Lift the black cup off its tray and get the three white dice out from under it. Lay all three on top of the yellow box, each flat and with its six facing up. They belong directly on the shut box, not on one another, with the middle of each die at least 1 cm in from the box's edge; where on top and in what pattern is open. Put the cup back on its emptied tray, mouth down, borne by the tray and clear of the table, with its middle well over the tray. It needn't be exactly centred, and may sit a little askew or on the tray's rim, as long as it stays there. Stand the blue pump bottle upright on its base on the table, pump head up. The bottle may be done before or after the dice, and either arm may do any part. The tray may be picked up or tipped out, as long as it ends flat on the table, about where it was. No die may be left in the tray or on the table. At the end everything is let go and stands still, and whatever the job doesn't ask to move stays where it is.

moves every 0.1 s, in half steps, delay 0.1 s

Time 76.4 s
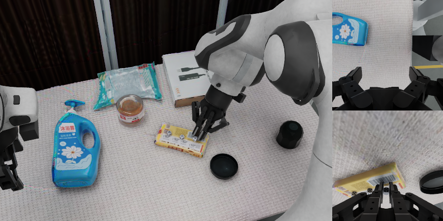C551 R525726411459580456572500431010e565592354 L426663348502600497525497403085e452577235

R501498498500500500518
R501498498500500500517
R501498498500500500507
R501490498
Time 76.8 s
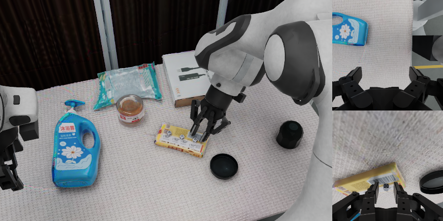C551 R525726411459580456572500431028e565592354 L426663348502600497525497403085e452577235

R502482501
R504462501
R506444502
R507416498
R506392495
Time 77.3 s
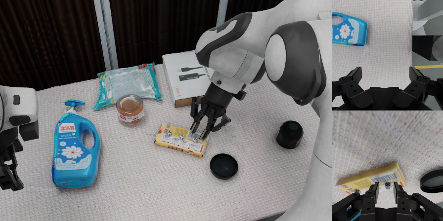C551 R525722413458580457572501431028e565590352 L426663348502600497525497403085e452577235

R505394491
R504406489
R503436484495504496500
R503462482495504496500
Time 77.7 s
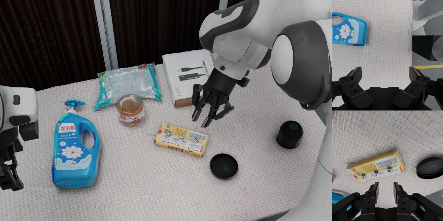C551 R526710414458580458573503432028e565586347 L426663348502600497525497403085e452577235

R504480480493504496500
R502488480493504496500
R502490480493504496500
R502490480493504496500
R502490480493504496500
R502490480493504496500
R502490480493504496500
R502490480493504496500
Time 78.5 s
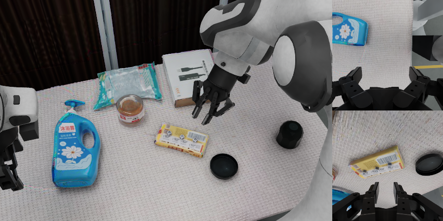C551 R526708414458580458573502432028e565585346 L426663348502600497525497403085e452577235

R503490484495502496500
R504492489
R504492493
R504494495
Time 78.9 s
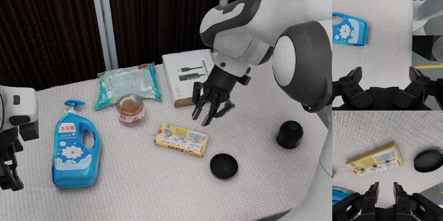C551 R526708412458579456572500431028e565585345 L426663348502600497525497403085e452577235

R504496495
R504496495
R504496495
R503496497
hold
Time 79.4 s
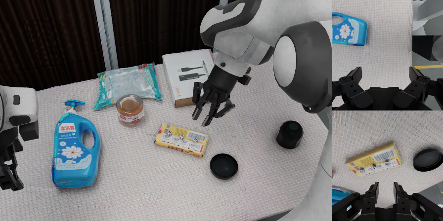C551 R526707412458579456572500431028e565584345 L426663348502600497525497403085e452577235

hold
hold
R502504501
R502504501
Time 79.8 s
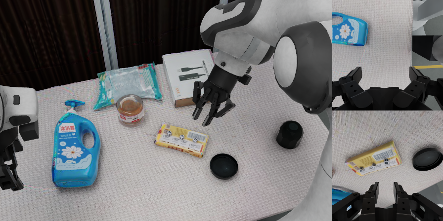C551 R526707412458580456572500431028e565584344 L426663348502600497525497403085e452577235

hold
hold
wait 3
R520502502503502497540
R539502503509502492540
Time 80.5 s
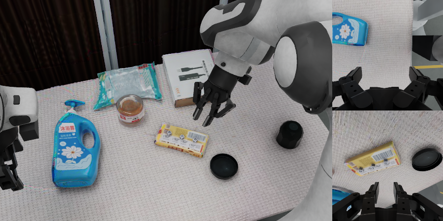C551 R526707411459580456572499431032e565584344 L426663348502600497525497403085e452577235

R582502504515502484540
R616502504523504478540
R639500503529504473535
R648496501533504474525
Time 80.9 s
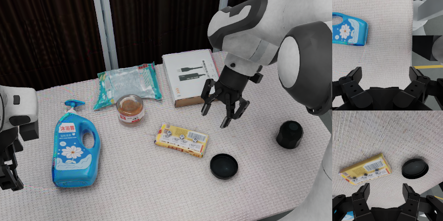C551 R541708413467586462571497430069e567581340 L426663348502600497525497403085e452577235

R649496497535502473516
R645496496535500473507
R644496496535498473500
R644496496533496474500
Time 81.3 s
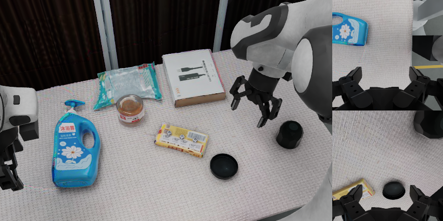C551 R564708413480595476569496427085e569577332 L426663348502600497525497403085e452577235

R643498498533496474500
R645498498533496474500
R632504499532496476500
R620508499530496478500
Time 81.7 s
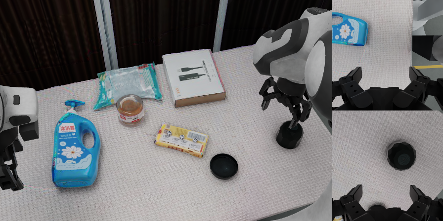C551 R587708413494599491567497426085e571575327 L426663348502600497525497403085e452577235

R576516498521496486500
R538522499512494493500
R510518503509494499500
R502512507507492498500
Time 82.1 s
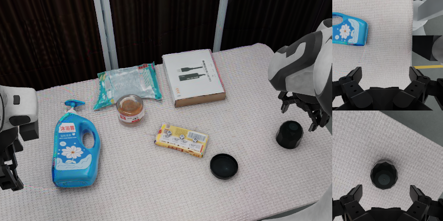C551 R596710412499600497567498425085e572574325 L426663348502600497525497403085e452577235

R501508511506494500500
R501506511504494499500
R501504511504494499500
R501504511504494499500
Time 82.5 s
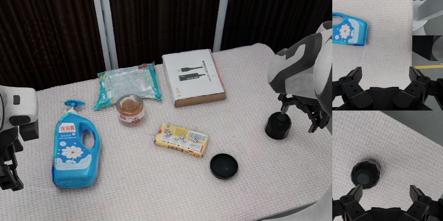C551 R596711412500600498567499426085e572574325 L426663348502600497525497403085e452577235

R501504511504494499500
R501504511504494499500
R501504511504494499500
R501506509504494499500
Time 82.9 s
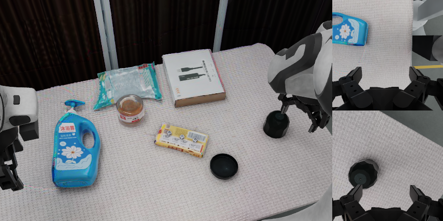C551 R596711412500600499568499426085e572574325 L426663348502600497525497403085e452577235

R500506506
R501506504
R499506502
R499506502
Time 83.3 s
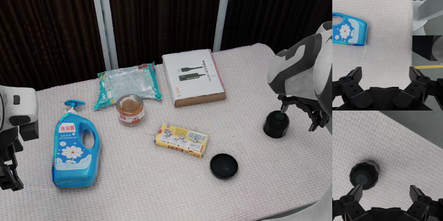C551 R596711413500600500569500427085e572574325 L426663348502600497525497403085e452577235

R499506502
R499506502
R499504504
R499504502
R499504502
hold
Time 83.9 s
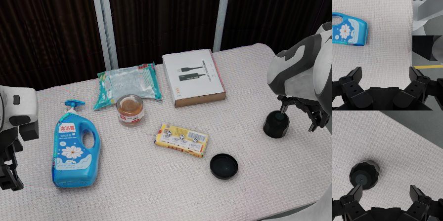C551 R596711413500600500569500428085e572575325 L426663348502600497525497403085e452577235

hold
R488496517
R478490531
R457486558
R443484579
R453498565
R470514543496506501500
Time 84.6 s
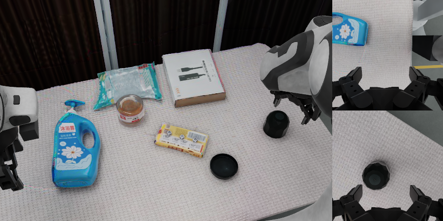C551 R589709421501600503571502430085e571575328 L426663348502600497525497403085e452577235

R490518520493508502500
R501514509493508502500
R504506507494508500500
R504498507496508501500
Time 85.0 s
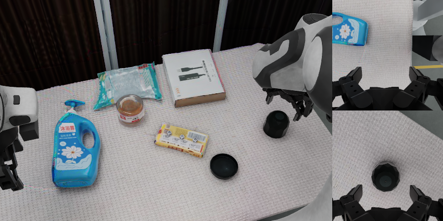C551 R587712423500600501571501430085e571577331 L426663348502600497525497403085e452577235

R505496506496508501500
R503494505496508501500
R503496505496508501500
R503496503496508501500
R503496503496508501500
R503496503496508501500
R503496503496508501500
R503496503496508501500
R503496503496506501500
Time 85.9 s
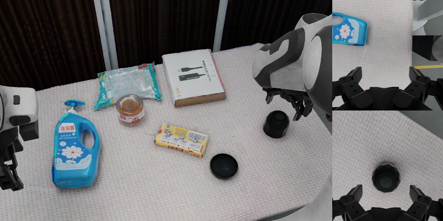C551 R587712423500600501570501429085e571577331 L426663348502600497525497403085e452577235

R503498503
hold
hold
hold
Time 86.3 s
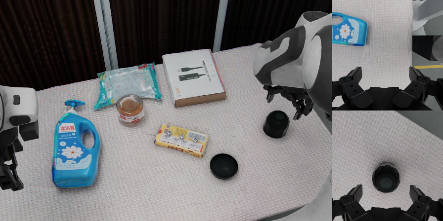C551 R588711423500600500569500428085e571577332 L426663348502600497525497403085e452577235

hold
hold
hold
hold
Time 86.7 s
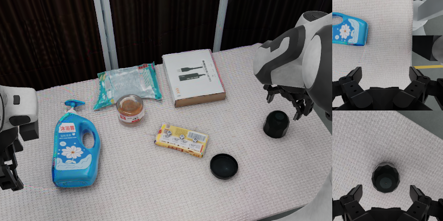C551 R588712423500600499569500428085e571577332 L426663348502600497525497403085e452577235

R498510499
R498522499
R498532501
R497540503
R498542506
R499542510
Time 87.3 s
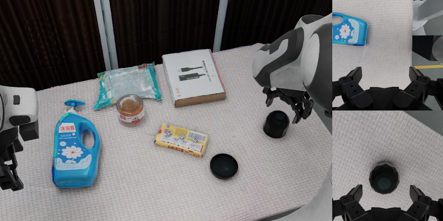C551 R588716422500600497569498428085e572579335 L426663348502600497525497403085e452577235

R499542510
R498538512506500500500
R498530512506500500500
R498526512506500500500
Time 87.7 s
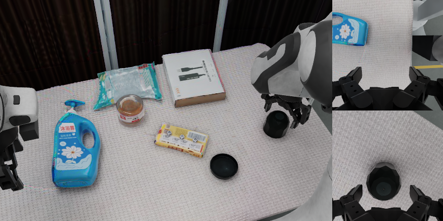C551 R588722422500600497569498428085e572581338 L426663348502600497525497403085e452577235

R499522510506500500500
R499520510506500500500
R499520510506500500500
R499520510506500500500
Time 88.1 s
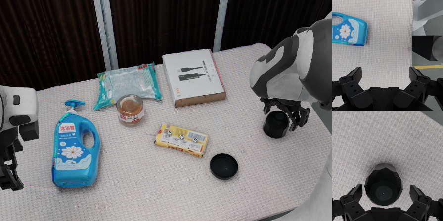C551 R588724422500600497569498428085e573582340 L426663348502600497525497403085e452577235

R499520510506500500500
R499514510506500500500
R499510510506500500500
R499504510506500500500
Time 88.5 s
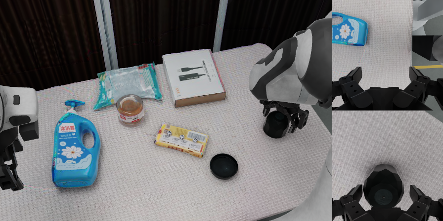C551 R588727422500600497569498428085e573583342 L426663348502600497525497403085e452577235

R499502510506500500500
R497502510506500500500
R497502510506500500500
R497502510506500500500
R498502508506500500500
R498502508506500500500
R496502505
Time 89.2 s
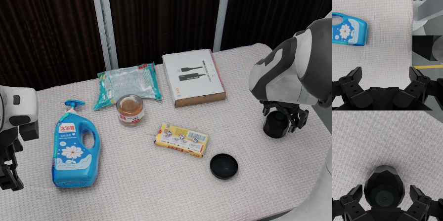C551 R588727423500600498569499428085e573583342 L426663348502600497525497403085e452577235

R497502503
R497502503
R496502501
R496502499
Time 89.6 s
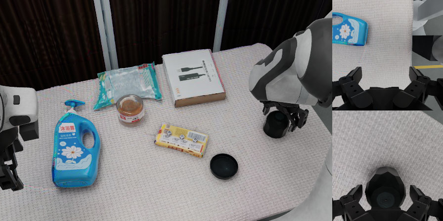C551 R588727424500600499569499428085e573583342 L426663348502600497525497403085e452577235

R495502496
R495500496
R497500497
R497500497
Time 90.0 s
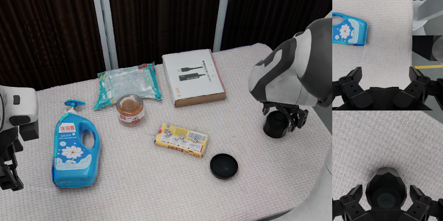C551 R588727424500600500569500428085e573583343 L426663348502600497525497403085e452577235

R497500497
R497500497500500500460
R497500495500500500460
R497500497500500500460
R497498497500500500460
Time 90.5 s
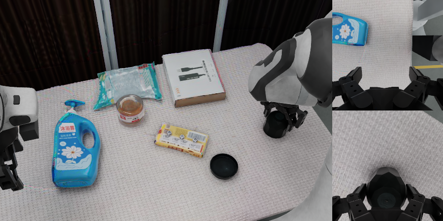C551 R588727424500600500569500428067e573583343 L426663348502600497525497403085e452577235

R497500495500500500460
R497500495500500500460
R497486495500500500460
R497472495
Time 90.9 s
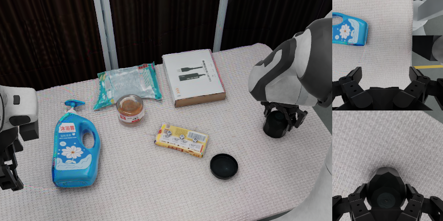C551 R588727424500600500569500428067e573583342 L426663348502600497525497403085e452577235

R497448495
R497426495
R488406484
R477394472
R441414440
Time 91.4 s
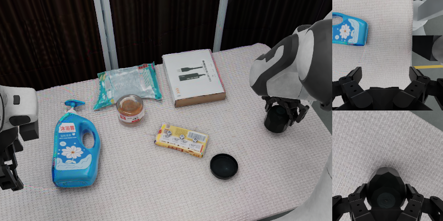C551 R587719425500600501569501428067e571580337 L426663348502600497525497403085e452577235

R407440409
R381464382
R373478369
R375482368
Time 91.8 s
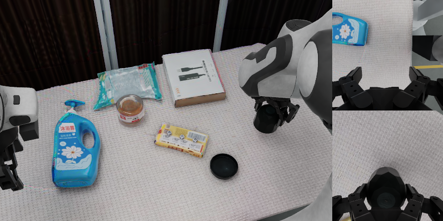C551 R571714414499600499569500428067e567575326 L426663348502600497525497403085e452577235

R382480374
R386480380
R388478382
R409492401
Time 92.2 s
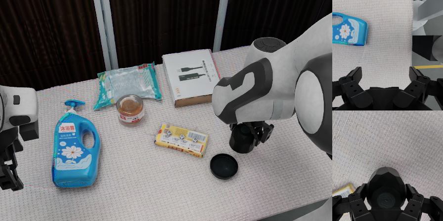C551 R552714398500600498569499428067e563572316 L426663348502600497525497403085e452577235

R432508421
R465516450
R490518472
R502518488
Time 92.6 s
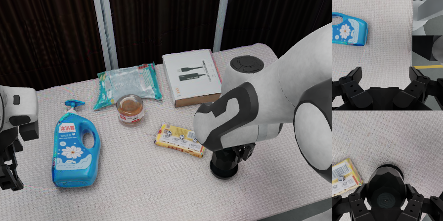C551 R543716389500600499569500428067e561571311 L426663348502600497525497403085e452577235

R504518495
R502522499
R504526499
R504520499
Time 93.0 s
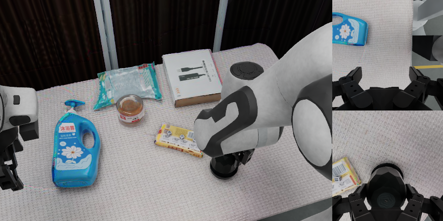C551 R543718388499600500569500428067e561571312 L426663348502600497525497403085e452577235

R504514499
R506506500
R506502500
R506500502
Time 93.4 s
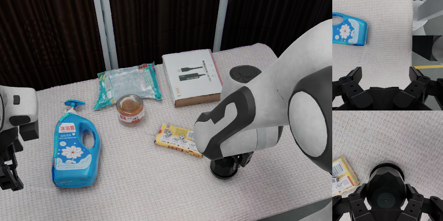C551 R542720388499600500569500427067e560571315 L426663348502600497525497403085e452577235

R506500502
R506500502
R506500500
R506500500
R506500500
R506500500
R506500500
R506500500
R506500500
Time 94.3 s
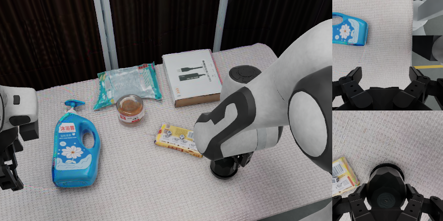C551 R543720388500600500569500428067e561571315 L426663348502600497525497403085e452577235

R506500500
R504500499
hold
R500498500
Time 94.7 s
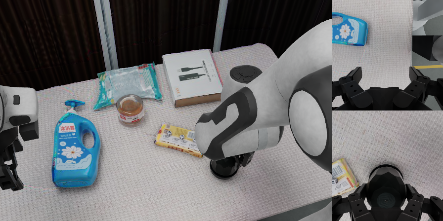C551 R543720388500600500569500428067e561571315 L426663348502600497525497403085e452577235

hold
R498504499
R498510499
R498516499
R498520499
R498518499
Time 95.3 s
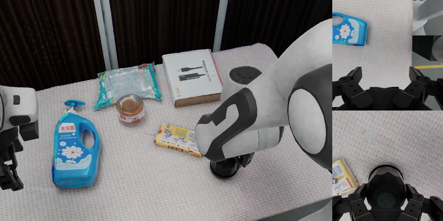C551 R543721388500600500569500428067e561572316 L426663348502600497525497403085e452577235

R499518502
R499518502
R499516502
R499514502
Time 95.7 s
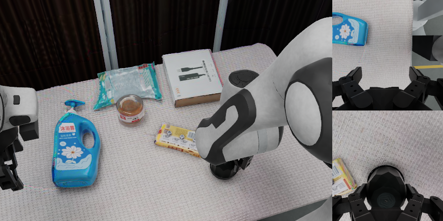C551 R543724388500600500569500428067e560572318 L426663348502600497525497403085e452577235

R499512502
R499508504
R501504504
R501502504
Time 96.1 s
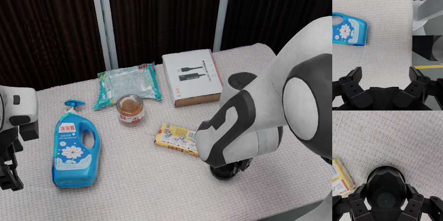C551 R543725388500600500569500428067e560573320 L426663348502600497525497403085e452577235

R501502504
R501502504
R501502504
R501502504
R499502504
R499502504
R499502504
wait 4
R499502502500500500518
R498502499500500500518
R498502499500500500518
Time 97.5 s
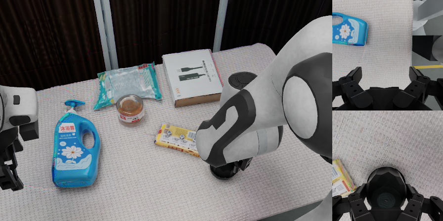C551 R543725388500600500569500428074e560573321 L426663348502600497525497403085e452577235

R498500499500500500511
R498488499
R500478500
R501456498
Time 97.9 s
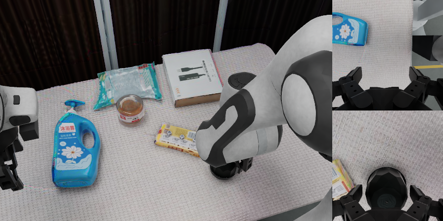C551 R543726389500600500569500428085e560573321 L426663348502600497525497403085e452577235

R501436496
R506414495
R510396495
R529386502
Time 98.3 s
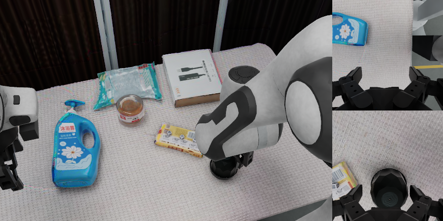C551 R544719391501600501568500426085e561572315 L426663348502600497525497403085e452577235

R545382510
R545400510
R540418506497496503500
R521446494496496505500
